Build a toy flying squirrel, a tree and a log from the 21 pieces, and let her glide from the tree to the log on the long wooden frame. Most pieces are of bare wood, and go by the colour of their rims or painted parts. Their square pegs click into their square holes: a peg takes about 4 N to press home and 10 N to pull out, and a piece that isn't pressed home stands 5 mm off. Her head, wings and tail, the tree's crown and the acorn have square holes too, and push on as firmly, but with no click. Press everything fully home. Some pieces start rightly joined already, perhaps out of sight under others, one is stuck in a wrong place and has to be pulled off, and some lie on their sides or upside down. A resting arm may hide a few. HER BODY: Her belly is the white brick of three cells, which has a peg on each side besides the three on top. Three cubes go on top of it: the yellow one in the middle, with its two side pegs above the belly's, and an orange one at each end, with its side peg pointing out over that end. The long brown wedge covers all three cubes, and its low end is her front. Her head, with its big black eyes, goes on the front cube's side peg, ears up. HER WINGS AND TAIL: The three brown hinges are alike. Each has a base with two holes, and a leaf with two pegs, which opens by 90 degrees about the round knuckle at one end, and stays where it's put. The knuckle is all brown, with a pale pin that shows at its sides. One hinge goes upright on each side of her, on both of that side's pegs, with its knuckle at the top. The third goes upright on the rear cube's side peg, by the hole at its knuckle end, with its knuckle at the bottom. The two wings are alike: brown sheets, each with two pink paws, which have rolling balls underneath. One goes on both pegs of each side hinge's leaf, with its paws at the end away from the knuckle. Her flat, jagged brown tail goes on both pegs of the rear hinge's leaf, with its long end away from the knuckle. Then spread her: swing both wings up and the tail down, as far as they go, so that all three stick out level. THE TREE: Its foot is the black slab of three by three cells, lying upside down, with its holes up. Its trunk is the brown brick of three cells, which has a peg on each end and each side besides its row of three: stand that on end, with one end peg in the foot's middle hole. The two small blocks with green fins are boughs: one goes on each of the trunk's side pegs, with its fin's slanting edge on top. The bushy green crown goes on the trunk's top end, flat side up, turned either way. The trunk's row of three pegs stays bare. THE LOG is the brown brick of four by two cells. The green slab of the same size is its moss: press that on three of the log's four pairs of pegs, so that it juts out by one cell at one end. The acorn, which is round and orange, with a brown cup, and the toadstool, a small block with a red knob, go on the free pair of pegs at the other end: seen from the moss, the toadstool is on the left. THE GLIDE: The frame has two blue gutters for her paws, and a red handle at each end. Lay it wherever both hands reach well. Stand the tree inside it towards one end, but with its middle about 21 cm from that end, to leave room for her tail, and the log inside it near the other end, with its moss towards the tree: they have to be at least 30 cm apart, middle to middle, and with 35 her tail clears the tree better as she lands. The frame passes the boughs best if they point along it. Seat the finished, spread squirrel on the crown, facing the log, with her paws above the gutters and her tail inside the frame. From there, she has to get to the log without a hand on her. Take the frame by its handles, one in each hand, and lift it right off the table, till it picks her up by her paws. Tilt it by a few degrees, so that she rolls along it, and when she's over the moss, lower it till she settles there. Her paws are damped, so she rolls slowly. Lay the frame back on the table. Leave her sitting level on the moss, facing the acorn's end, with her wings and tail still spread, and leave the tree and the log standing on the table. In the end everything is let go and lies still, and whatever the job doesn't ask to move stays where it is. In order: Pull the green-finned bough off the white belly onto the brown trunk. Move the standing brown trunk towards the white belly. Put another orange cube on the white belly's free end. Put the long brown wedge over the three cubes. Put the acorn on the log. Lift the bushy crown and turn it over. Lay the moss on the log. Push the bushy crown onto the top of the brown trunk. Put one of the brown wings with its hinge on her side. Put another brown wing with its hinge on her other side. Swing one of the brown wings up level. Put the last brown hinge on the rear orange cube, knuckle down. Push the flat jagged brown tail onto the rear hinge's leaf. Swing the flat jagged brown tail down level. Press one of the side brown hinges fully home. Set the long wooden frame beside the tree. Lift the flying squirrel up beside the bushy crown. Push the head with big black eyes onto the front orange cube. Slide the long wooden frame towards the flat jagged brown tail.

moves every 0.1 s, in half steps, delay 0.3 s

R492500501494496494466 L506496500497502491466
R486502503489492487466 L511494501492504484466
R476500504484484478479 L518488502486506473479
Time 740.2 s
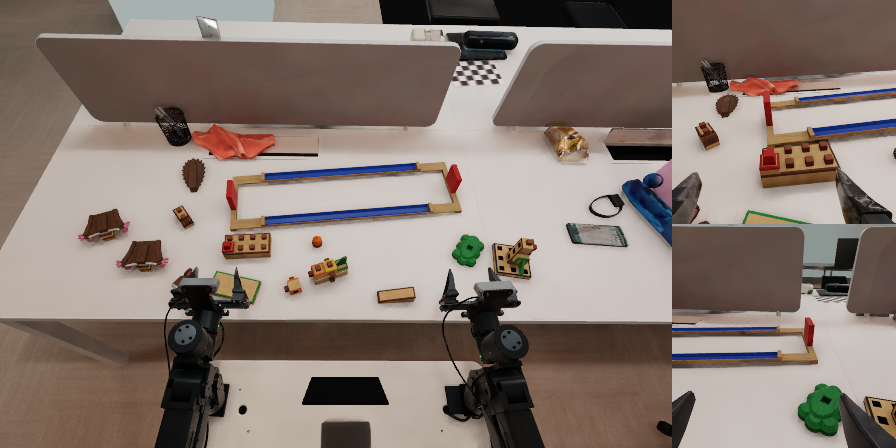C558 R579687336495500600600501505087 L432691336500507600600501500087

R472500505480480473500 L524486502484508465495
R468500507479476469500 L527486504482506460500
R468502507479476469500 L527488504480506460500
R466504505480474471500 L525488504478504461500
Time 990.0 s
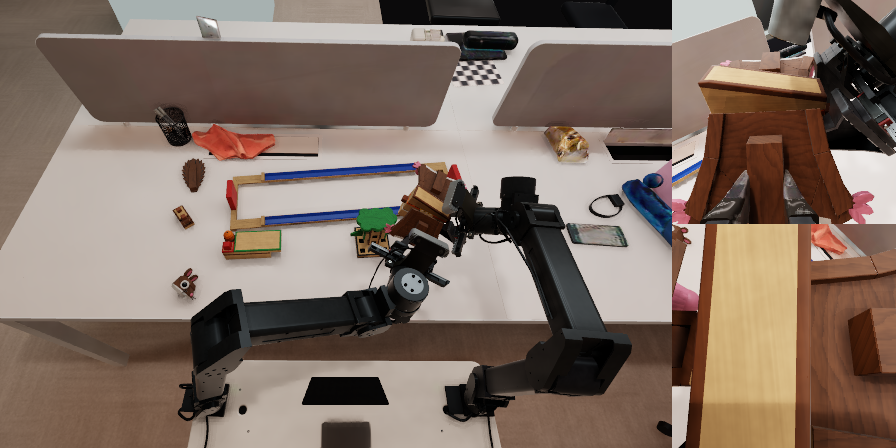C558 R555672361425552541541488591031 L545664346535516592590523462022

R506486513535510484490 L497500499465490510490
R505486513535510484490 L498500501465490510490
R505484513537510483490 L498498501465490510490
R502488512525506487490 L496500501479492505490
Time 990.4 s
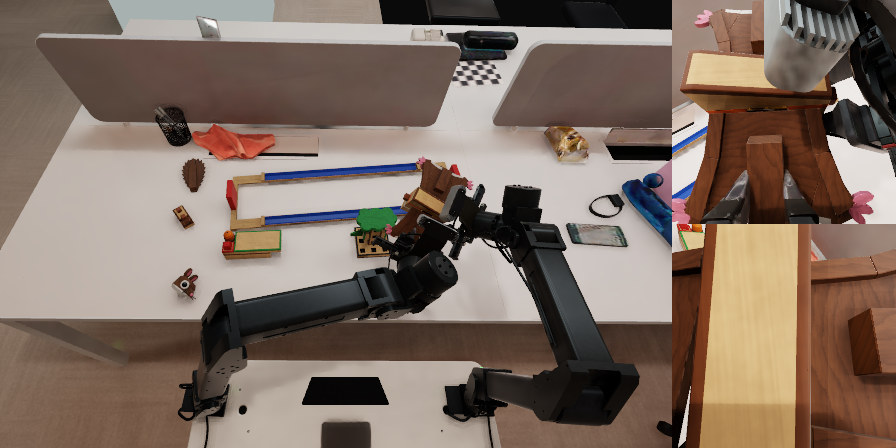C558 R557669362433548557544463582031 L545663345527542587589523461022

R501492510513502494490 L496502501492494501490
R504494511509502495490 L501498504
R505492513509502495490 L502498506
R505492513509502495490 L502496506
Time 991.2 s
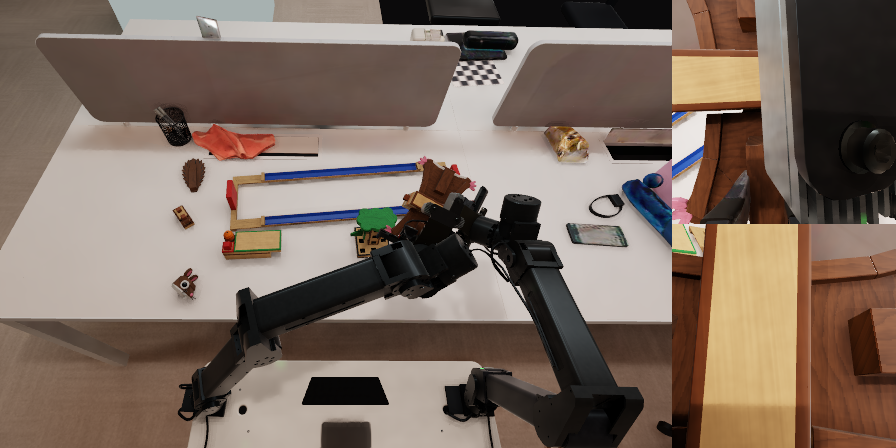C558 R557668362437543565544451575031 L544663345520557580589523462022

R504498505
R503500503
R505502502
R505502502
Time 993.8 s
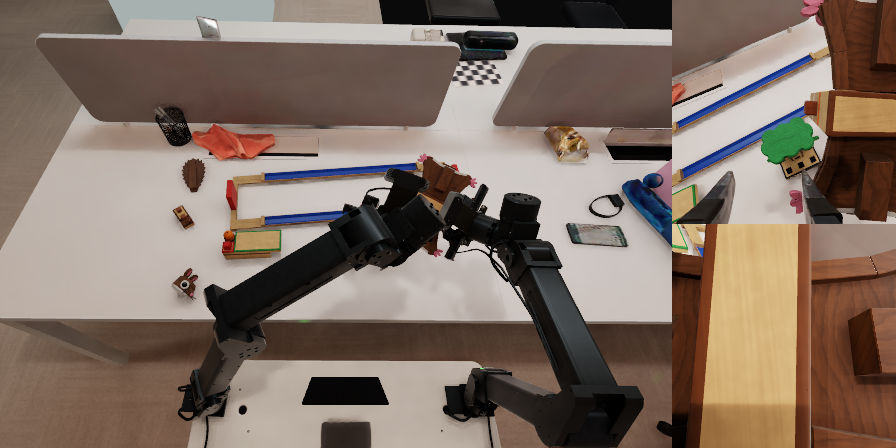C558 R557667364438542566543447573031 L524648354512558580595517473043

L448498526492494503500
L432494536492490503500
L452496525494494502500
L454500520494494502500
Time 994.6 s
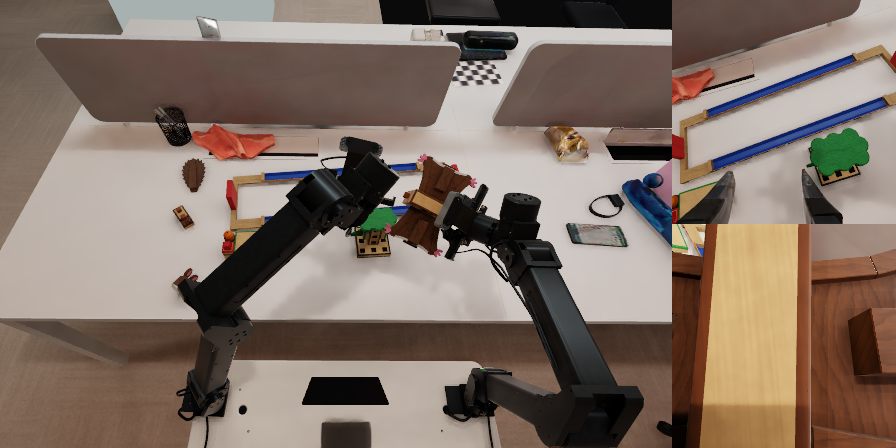C558 R557667364438542566543447573031 L504645367503563578598515485043

L446510523492492501500
L429512528490488501500
L451508517492492503500
L452512514492494503500
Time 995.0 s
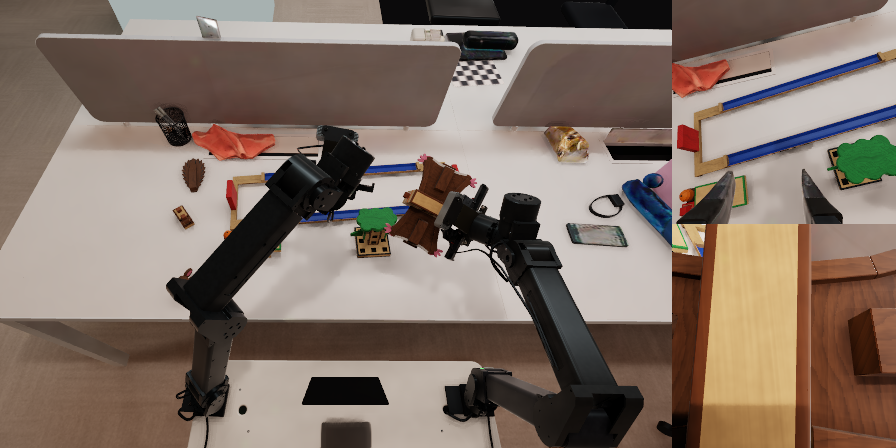C558 R557667364438542566543447573031 L493646373498565576599514491043

L445516519490492501500
L429518527489488499500
L453514516492492501500
L456520513490494501500
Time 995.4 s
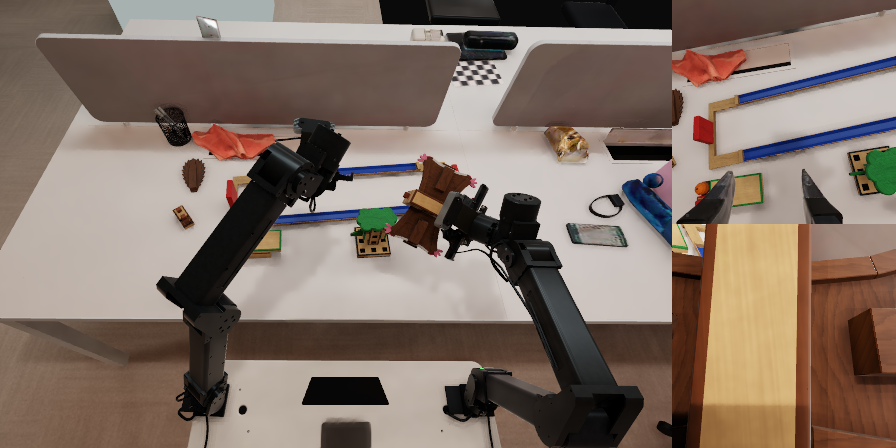C558 R557667364438542566543447573031 L482647377492569572599513498043

L446524516489492499500
L429528522487488500500
L454520514491492499500
L457522510491492499500
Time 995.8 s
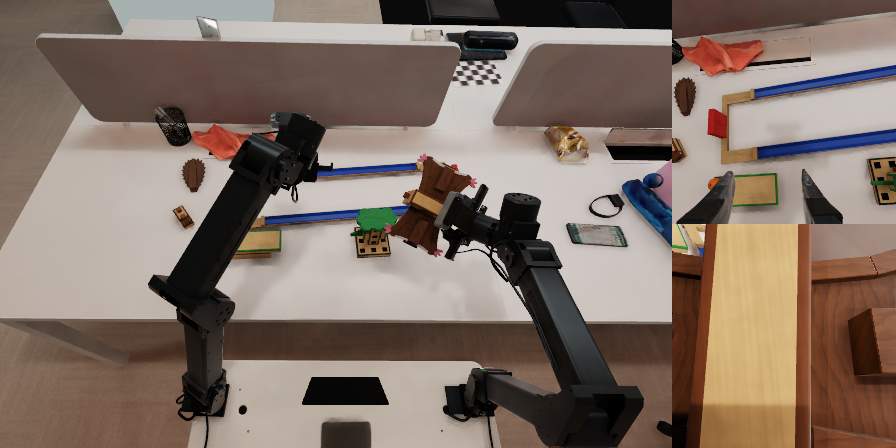C558 R557667364438542566543447573031 L471650381488572568599512505043

L448532514489492498500
L431534520487488498500
L456524513491492499500
L459528510490492497500
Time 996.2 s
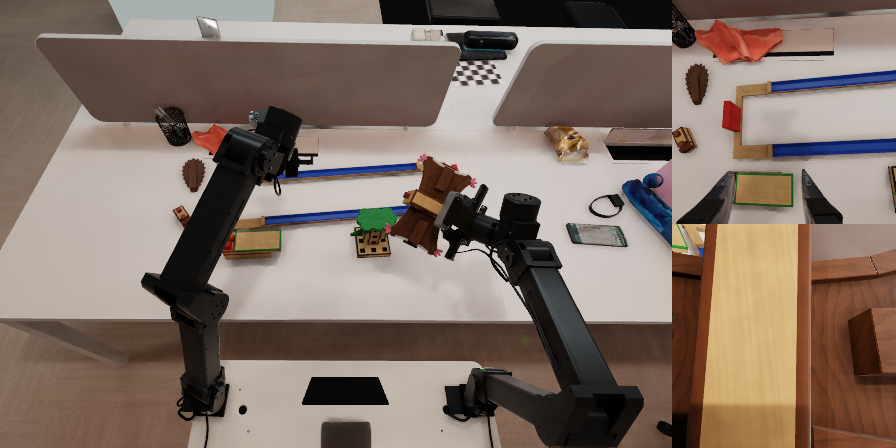C558 R557667364438542566543447573031 L460654385484575564599511513043

L451538511488492496500
L433544514486486496500
L457532510490492497500
L461536509490494497500
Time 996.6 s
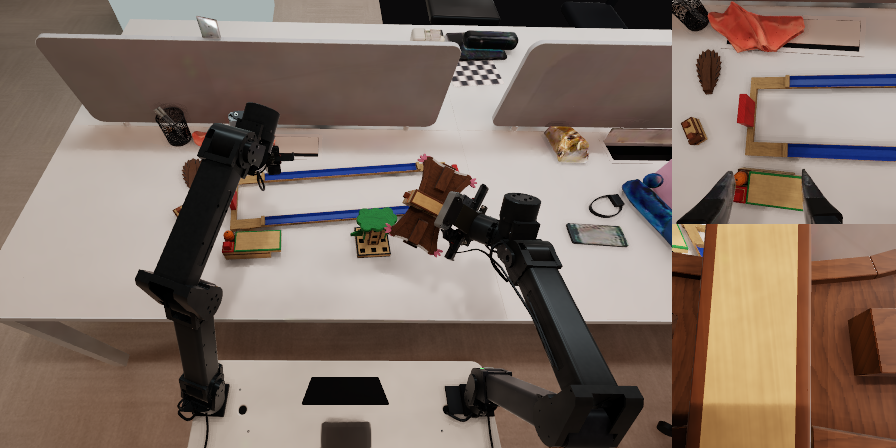C558 R557667364438542566543447573031 L451657387481578560598509519043

L453540510490492495500
L436544511487488494500
L458534508490492495500
L463540504490492495500
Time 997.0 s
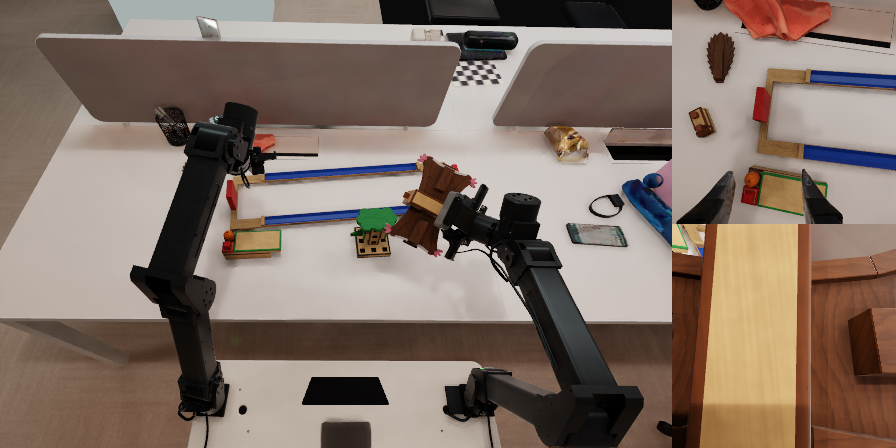C558 R557667364438542566543447573031 L439664389479582553596507527043

L454544503489490493500
L438552504487488494500
L458538502490492495500
L464540500492492494500
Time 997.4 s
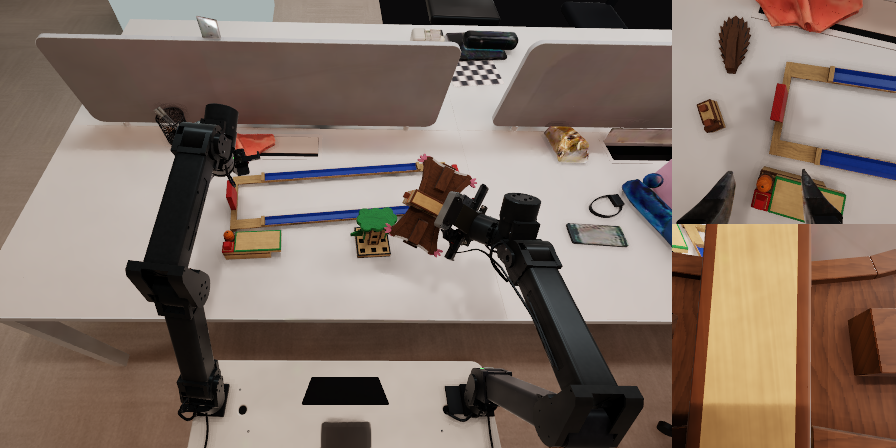C558 R557667364438542566543447573031 L431669391478585548594506533043

L458546500491490492500
L442554499489488491500
L460540499491492492500
L465544497491492492500
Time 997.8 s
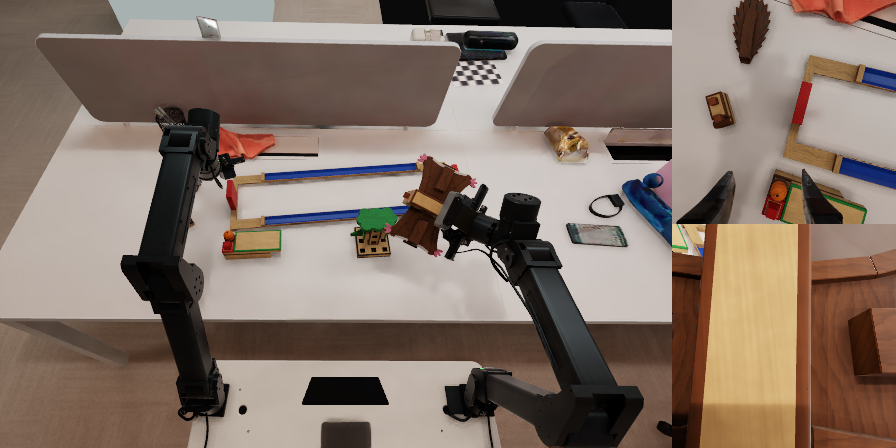C558 R557667364438542566543447573031 L420677391477588541591504541043

L460552495489490491500
L447562493488488489500
L463546491491492492500
L470544491491492492500
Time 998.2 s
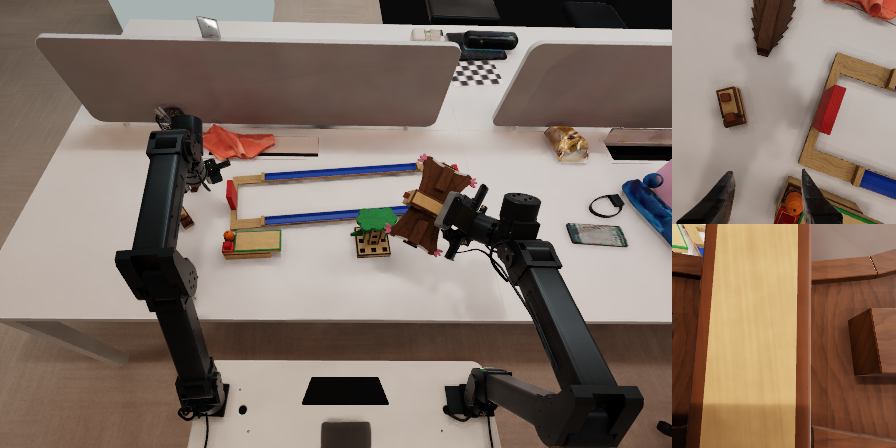C558 R557667364438542566543447573031 L412683391478591536588503547043

L468554492490490491500
L456568488488488489500
L467552490491492492500
L481544494494494494500
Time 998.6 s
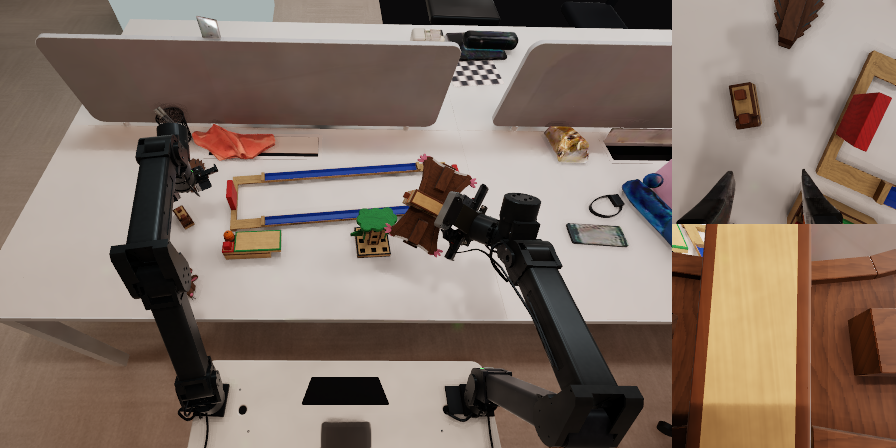C558 R557667364438542566543447573031 L402693389480594529584501554043

L488544496494496494500
L488548496494496494500
L485540494494496494500
L490532495496498495500
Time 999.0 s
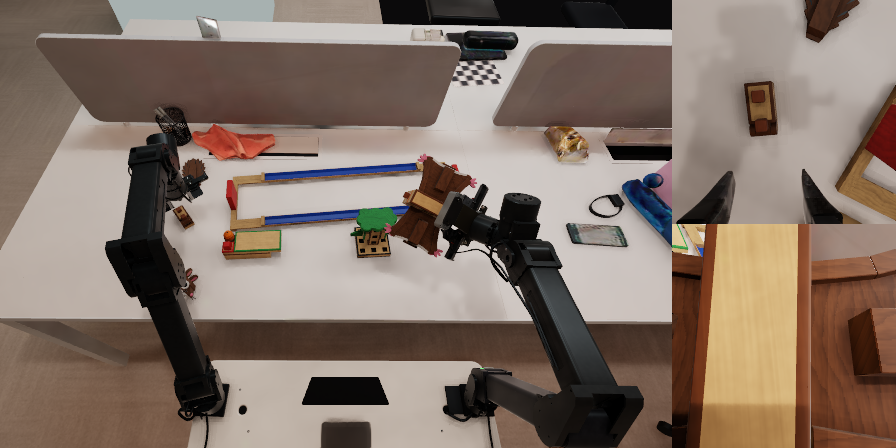C558 R557667364438542566543447573031 L397702388482595525581500559043

L496528495
L499526498
L500522500
L499524498495500498500
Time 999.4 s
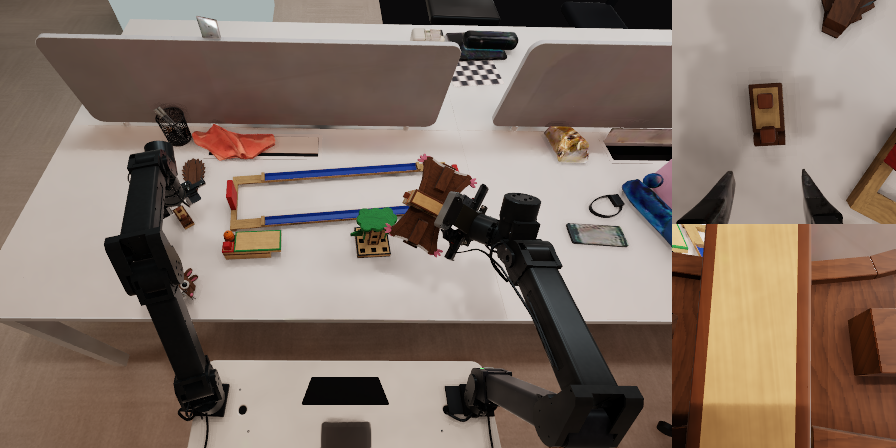C558 R557667364438542566543447573031 L394707388483596523579500561043

L499526496495500498500
L499524496
L501516496
L502510495
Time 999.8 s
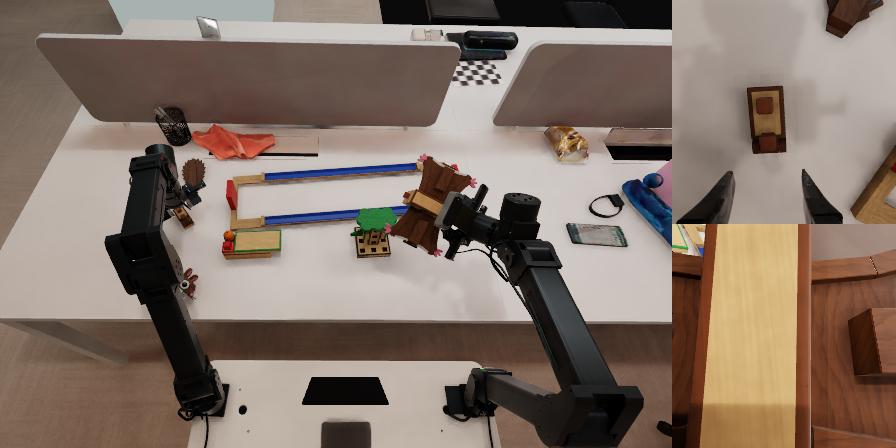C558 R557667364438542566543447573031 L393710388483596522579500561043

L502508495
L502508495
L502508495
L502506495
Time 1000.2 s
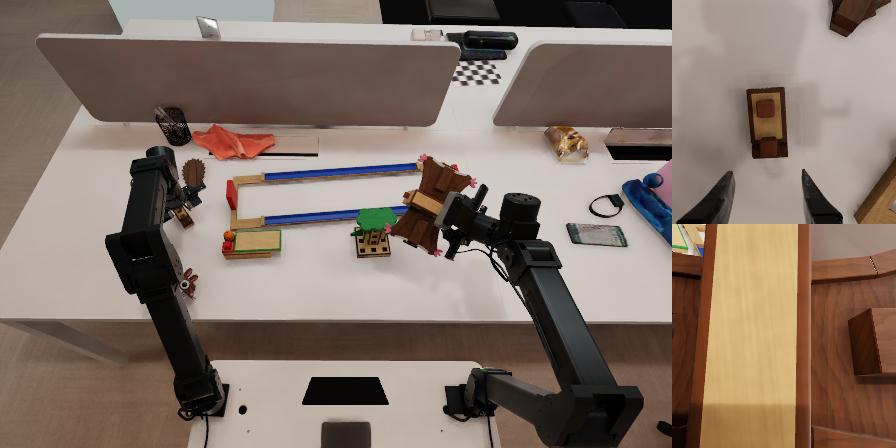C558 R557667364438542566543447573031 L393711388483596522579500561043

L501504496
hold
hold
hold
hold
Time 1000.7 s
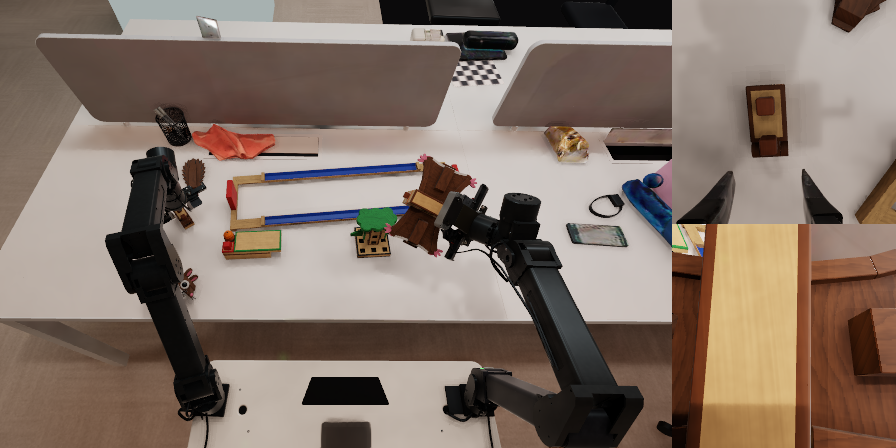C558 R557667364438542566543447573031 L393712388484596521579500561043

hold
L498526505499500498510
L493546511499498498510
L491548511500498500506
L491536511
L492526513
L493526511
L494522506
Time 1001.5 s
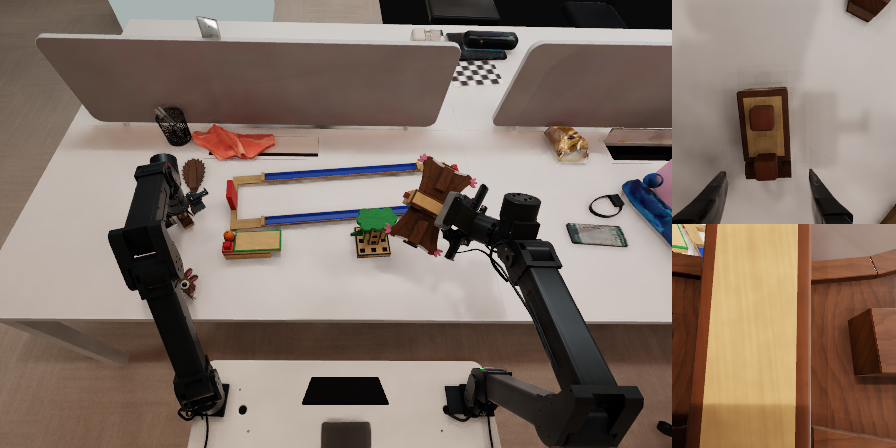C558 R557667364438542566543447573031 L392720389485597520579500561052

L496512506
L496508506
L496512506
L496514506
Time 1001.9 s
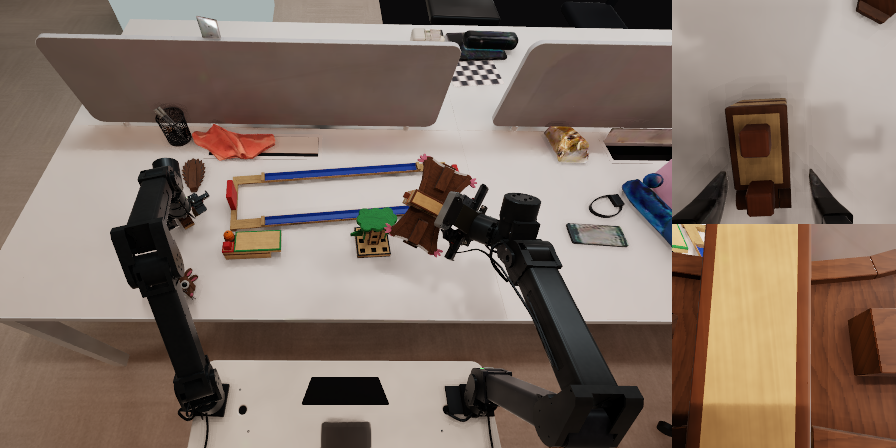C558 R557667364438542566543447573031 L392724390485597520579500562052

L496514506
L495510504
L497508503
L497504503
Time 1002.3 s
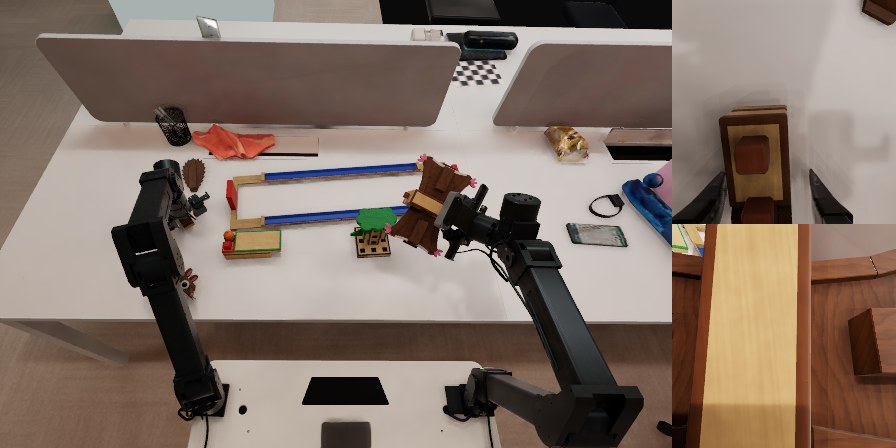C558 R557667364438542566543447573031 L391727390485597520579500562052

L499502503
hold
hold
hold
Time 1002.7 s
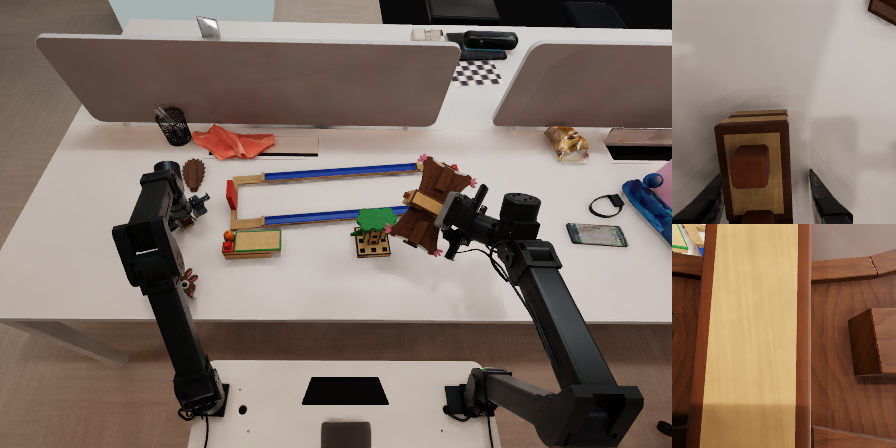C558 R557667364438542566543447573031 L391728391485597520579500562052

L499500503500500500460
L498500501500500500460
L500500500500500500460
L500500500500500500470
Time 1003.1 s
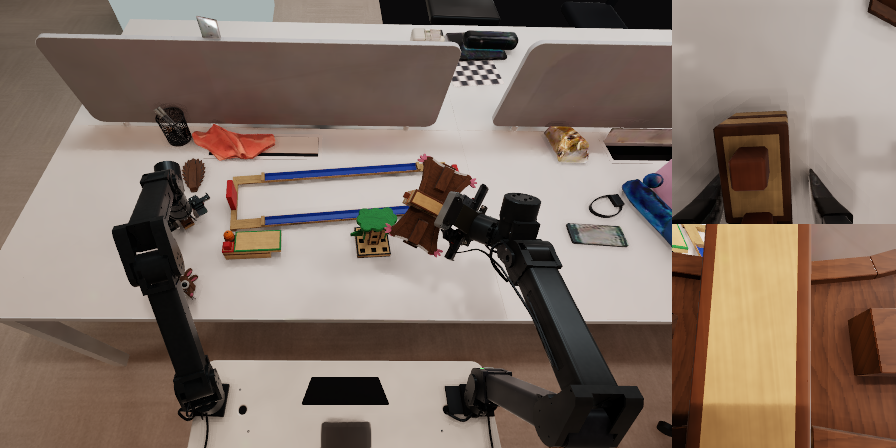C558 R557667364438542566543447573031 L391728391484597521579500562040

L500500500500500500470
L500500500500500500470
R492510501495494498490 L501484497
R483522500490488495490 L501468497
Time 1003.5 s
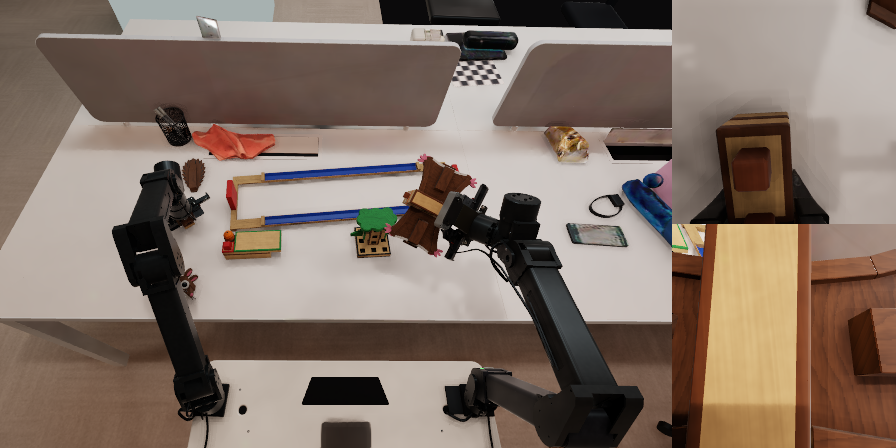C558 R557667364438542566543447573031 L391728391484597521579500562031

R472534497483478493490 L499442496505502496490
R464540493478472493490 L495420498514504491490
R474526492485480494490 L496438499513502494490
R475526488485478494490 L502450506520506491490
R470528487482474496490 L511454509528514488490
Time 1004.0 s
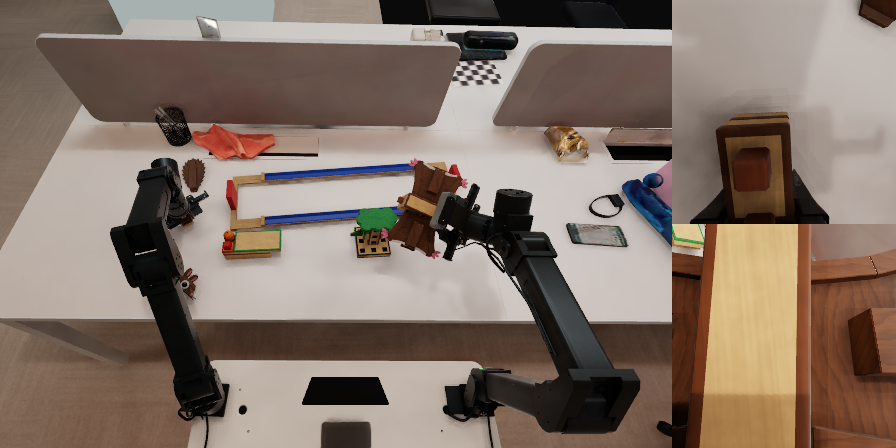C558 R553673364434551555533454582031 L391721390487597523579496561031

R461538479478468497490 L520446521538520487490
R461540473474466498490 L521444531544520491490
R461532471475464502490 L534452533542522492490
R459530467475464502490 L541454533542524492490
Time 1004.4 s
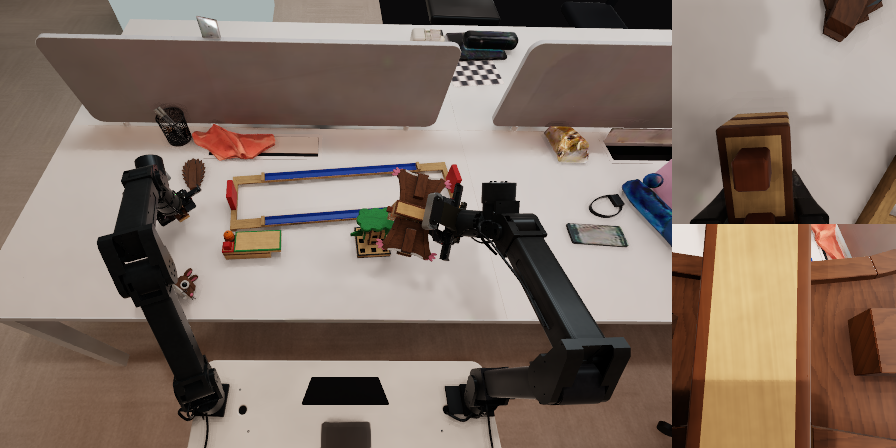C558 R549679363430559540519462591031 L391713390496593537582482555031

R458528464474466505490 L545450531540526495490
R459524461473466507490 L549450532541528497490
R460518459472466510490 L557450529542530498490
R460516457470466512490 L562452525542530498490
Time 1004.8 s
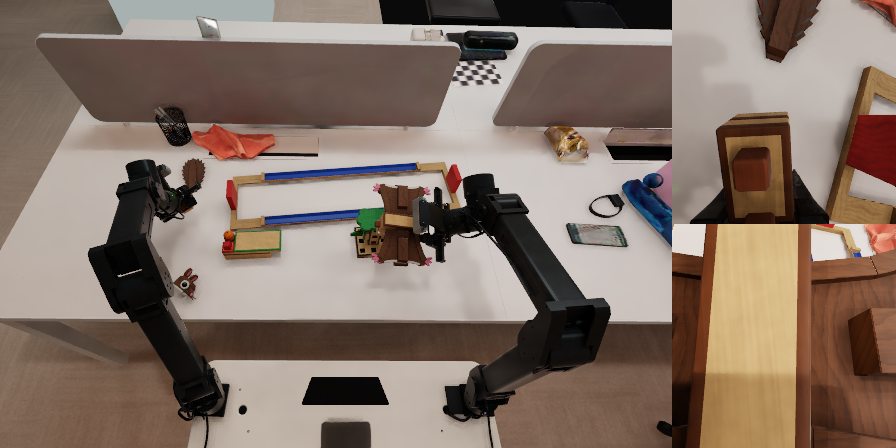C558 R543685360426564519502474597031 L397708394505584554586468541031

R465510459473472514490 L567452522542530500490
R471504464475478513490 L570450518542530500490
R482494472482486510490 L575450515540532501490
R488490479488494508490 L577450509540532501490
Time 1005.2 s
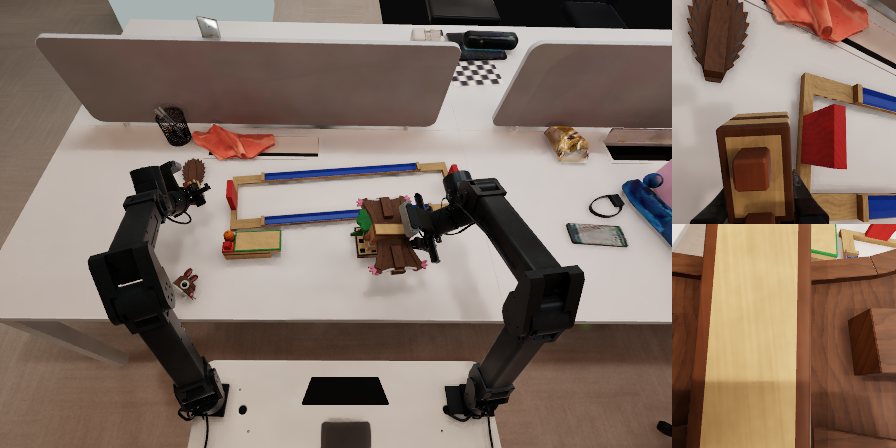C558 R536691355423563492482490598031 L408702397519568571590459515031

R492490482492498507490 L580454504539532502490
R492490484492498507490 L580456500539532502490
R492490484492498507490 L555462500528522501490
R492490484492498507490 L556464496528522501490
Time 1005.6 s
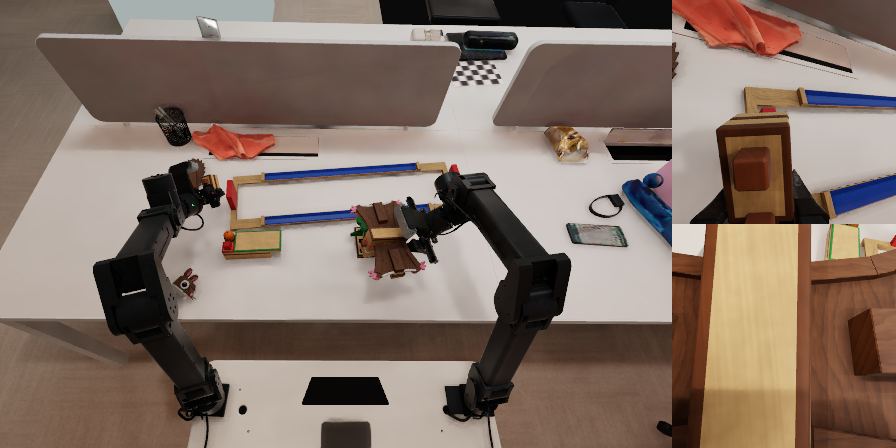C558 R535691354423562486477493597031 L422697398533552579590458490031

R494492487494500506490 L566464490530524500490
R496496493 L561468492525522500490
R499498496 L562466489528524501490
L568466483530524500490
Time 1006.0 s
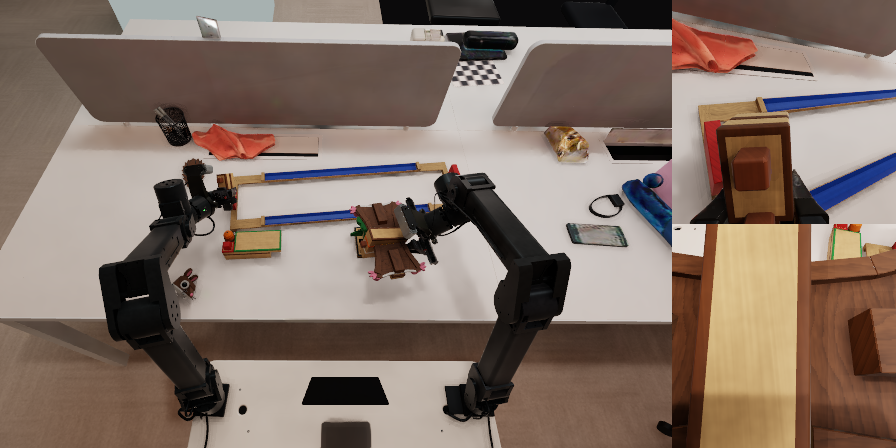C558 R534690353421559484477495597031 L433694396544541580588461472031

L564468482526524502490
L564466478525524500490
L567470473528524501490
L565472474527524499490
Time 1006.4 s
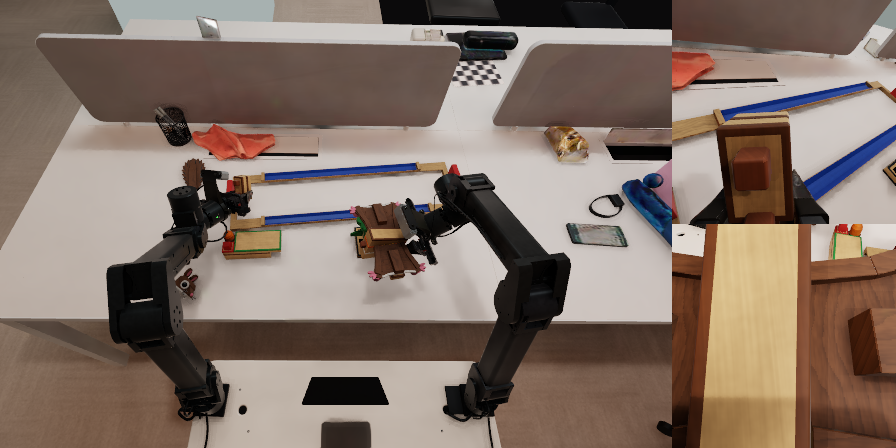C558 R533690352421559484477496597031 L443692393553532578583465458031

L566470469527524499490
L568470464527524499490
L568472464525524500490
L565472461525524498490
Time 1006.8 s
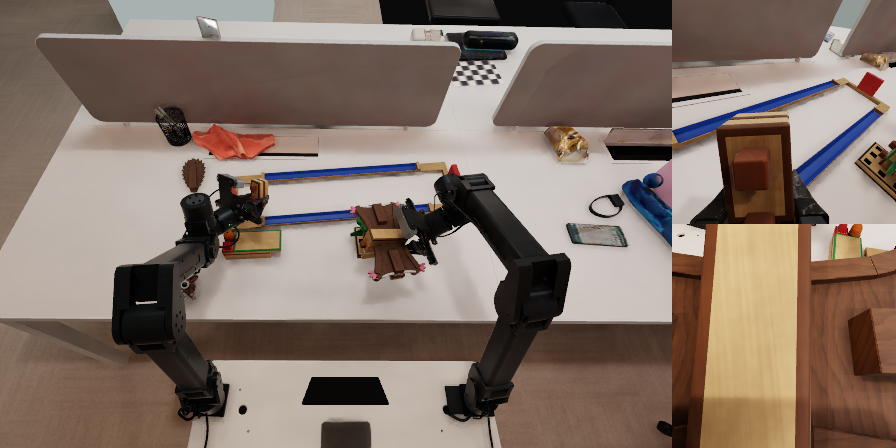C558 R533690352421559484477496597031 L456690388565521573576471441031

L565474455527524497490
L566474452527526497490
L563474449527524497490
L560476446524524496490
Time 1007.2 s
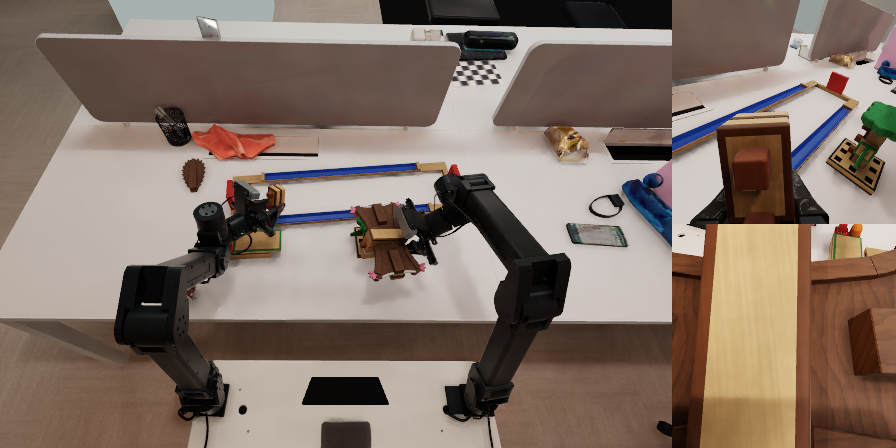C558 R533690352421559484477496597031 L468688380575513565566478428031

L561476443524524496490
L540478463518516498490
L538480462518516496490
L545482451518518496490
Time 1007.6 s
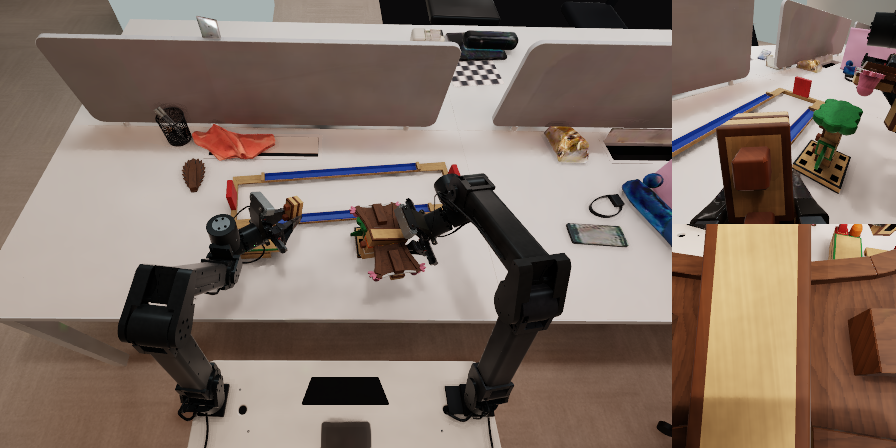C558 R533690352421559484477496597031 L480686371584504554554486417031

L555482437520522495490
L536486458515516495490
L534484457515516495490
L541486448515518495490
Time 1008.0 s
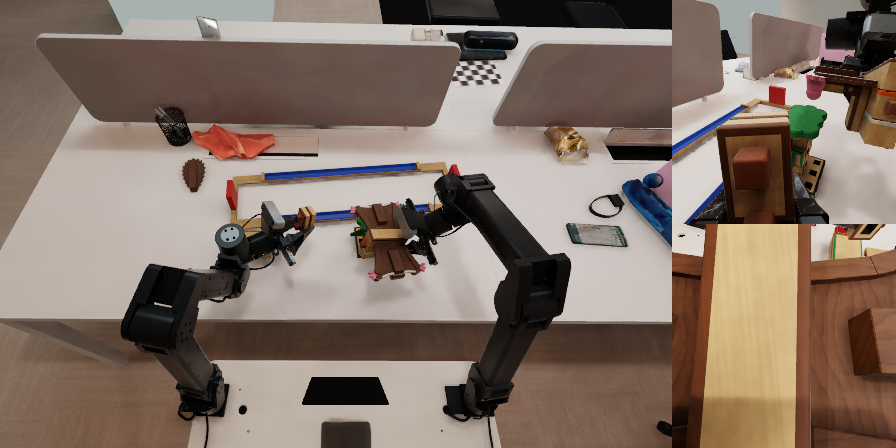C558 R533690352421559484477496597031 L487685364589499546546492412031

L548488437514522493490
L532488457513514494490
L531488466511512494490
L535492471509510495490
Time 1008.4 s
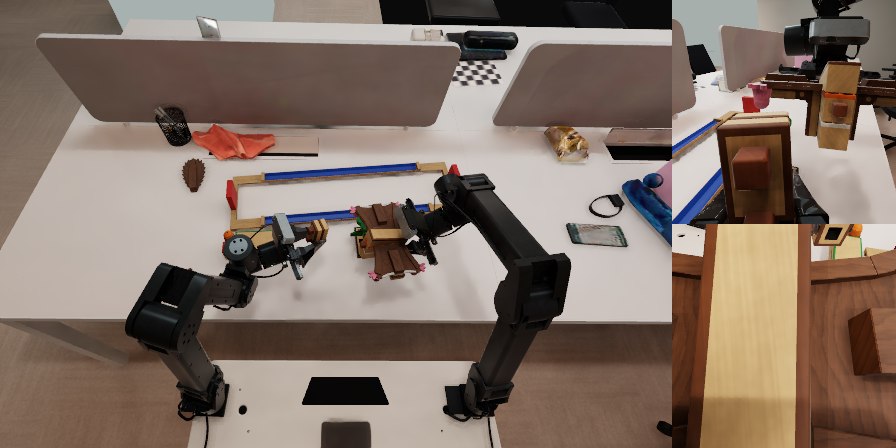C558 R533690352421559484477496597031 L495684353594493534534499406031

L535494471507510496490
L526494478505506496490
L521492482505504496490
L513494489
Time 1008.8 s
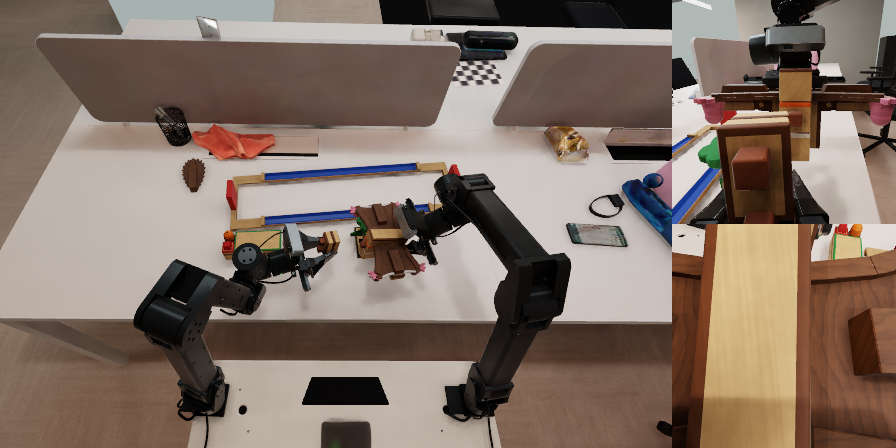C558 R533690352421559484477496597031 L502683347596490526527502404031

L511494496
L515496499
L517496500503502497490
L517494500
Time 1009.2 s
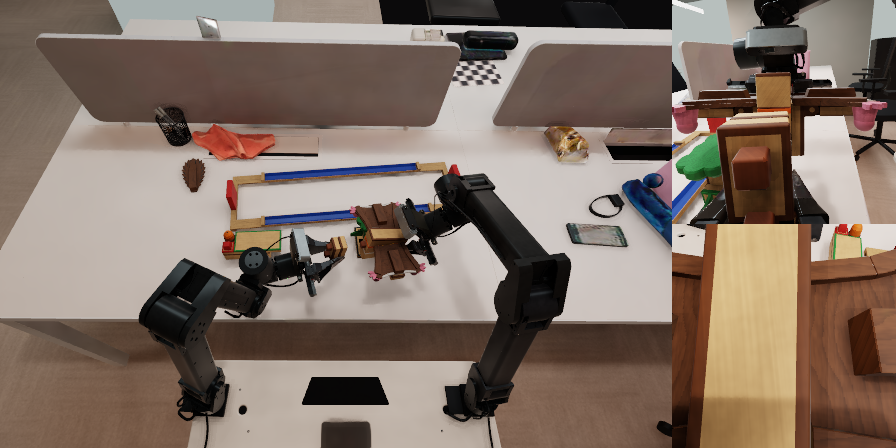C558 R533690352421559484477496597031 L504683345596489524525503403031

L517492500
L515492499
L508494499
L503496501
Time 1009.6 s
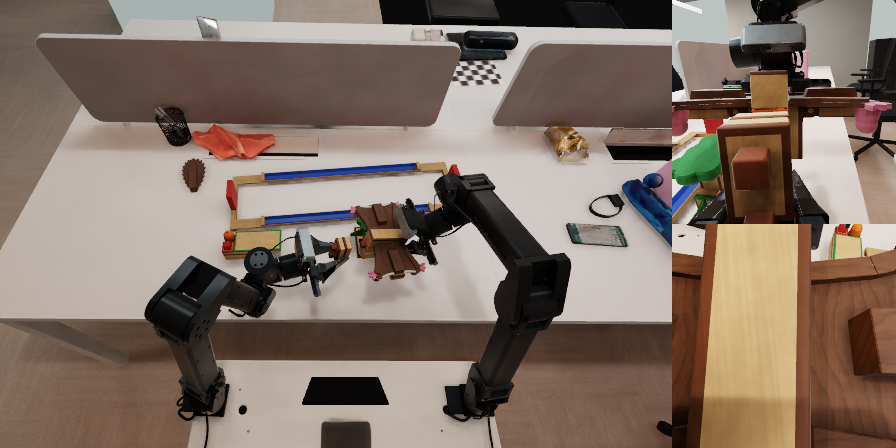C558 R533690352421559484477496597031 L507684345597489523524502403031

L503496501
L502494499
L500494500
L500496500
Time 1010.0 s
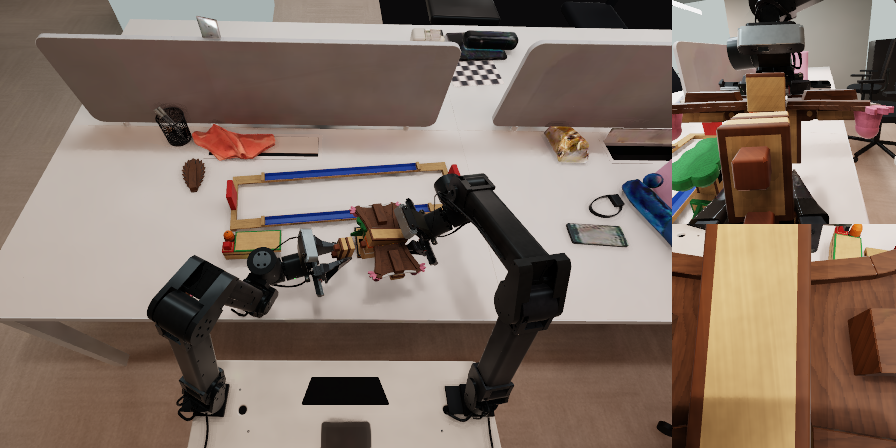C558 R533690352421559484477496597031 L509684345597488523524502403031

hold
hold
hold
hold
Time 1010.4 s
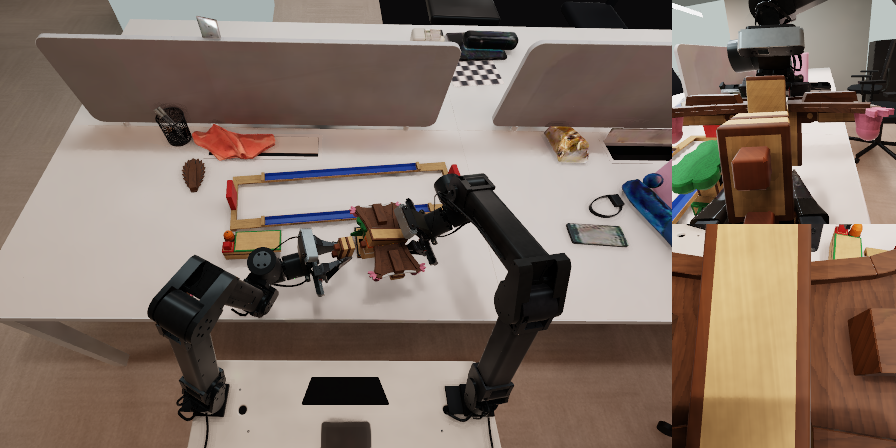C558 R533690352421559484477496597031 L509683345596487523524503403031

L516476503501502504490
L532454506502502506490
L527468505
L515498506496500506490
L505510502495500504490
L503504501
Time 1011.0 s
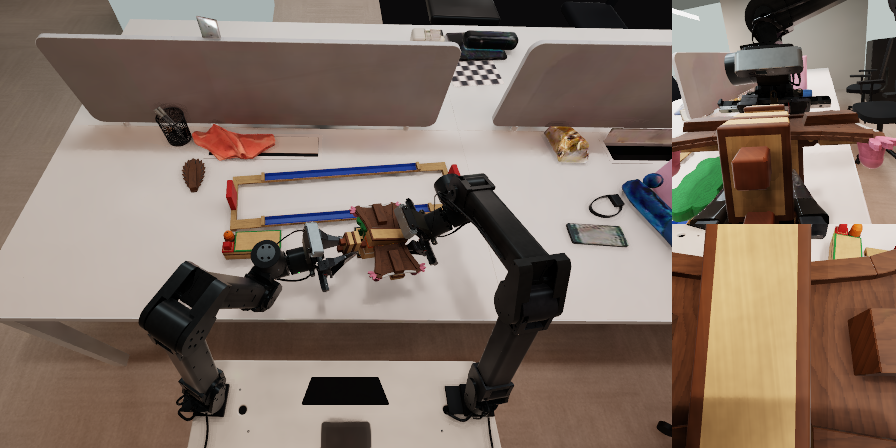C558 R533690352421558484477496597031 L512677345597488522523506403031

hold
hold
L502502499
L502504499
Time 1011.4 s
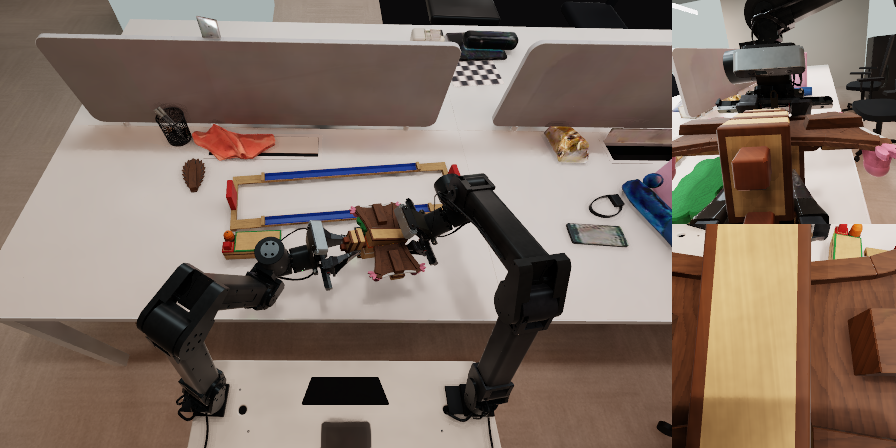C558 R533690352421558484477496597031 L513677346597490522523505403031

L504504501
L505502502
L505500502
L504502501
L504502501
L504500501
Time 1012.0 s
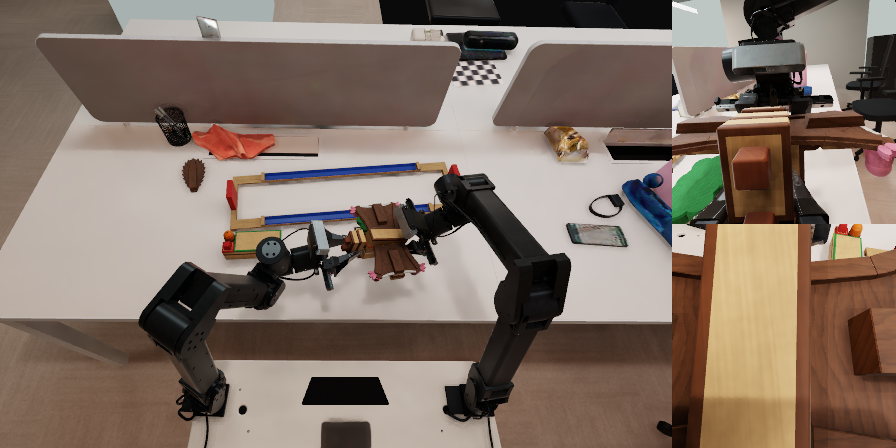C558 R533690352421558484477496597031 L514678346597490522523505403031

L504500501
L506502500
R495498498501498502490 L508504499
R492494496 L512506498
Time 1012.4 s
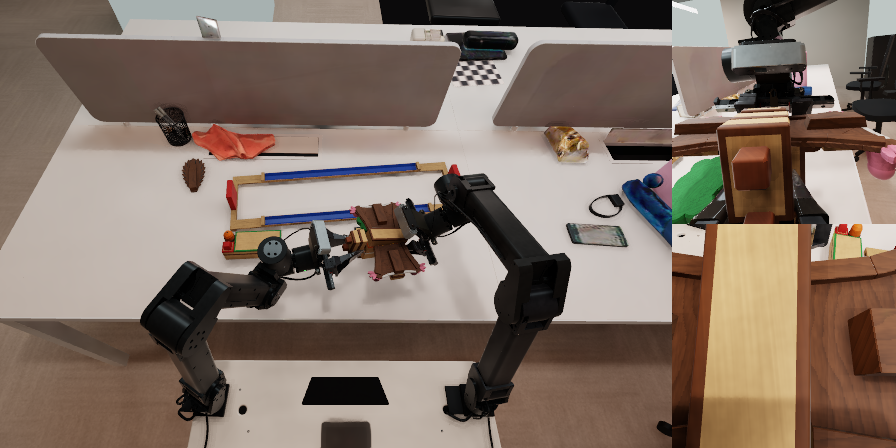C558 R534690352421558484477496597031 L515678346597490522523504403031

R490492495499498504490 L513506495498502501490
R487490494498498507490 L514508497
R482486491498496507490 L513510495497502503490
R480484490497496510490 L513512494495504504490
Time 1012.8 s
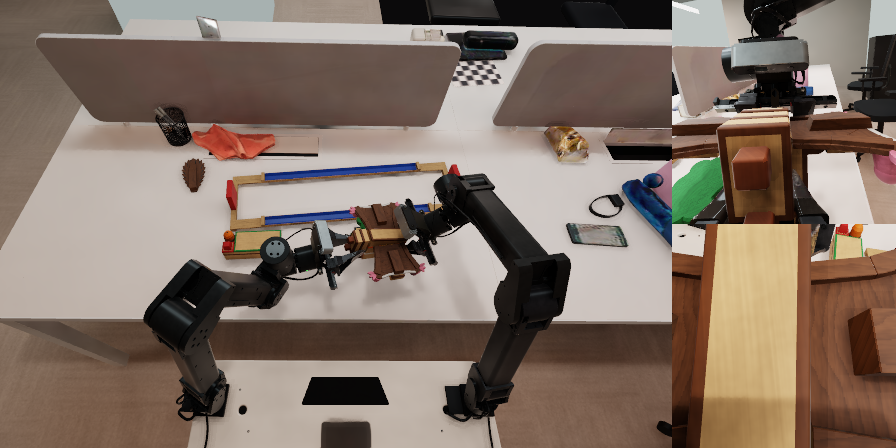C558 R533690352421558484477496597031 L516678347597490523524505403031

R482484489497496510490 L508512493495504504490
R482484491497496510490 L508512493495504504490
R482484491497496510490 L508512493495504504490
R482486489497496510490 L508512493495504504490
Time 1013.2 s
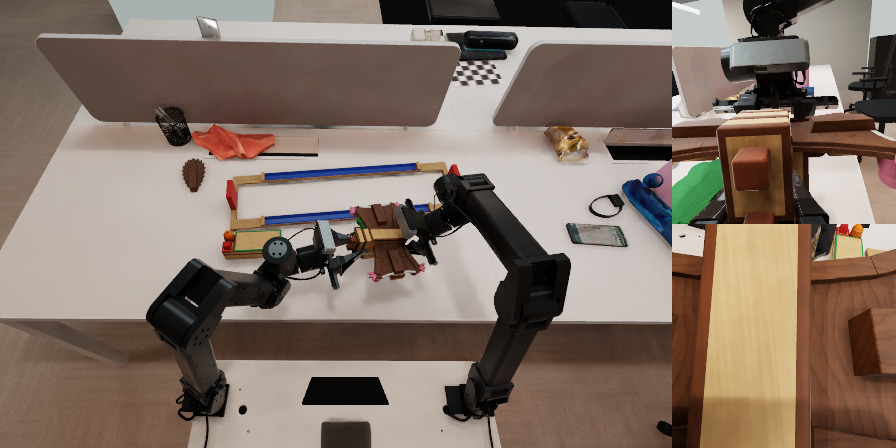C558 R533690352421558483477496597031 L517678347597490523524505403031

R485490493498498507490 L504510494495502504490
R490492495 L502508495497502503490
R495496498499498503490 L501506497
R497498499 L501504497498502501490
R498500501500500500490 L499504498
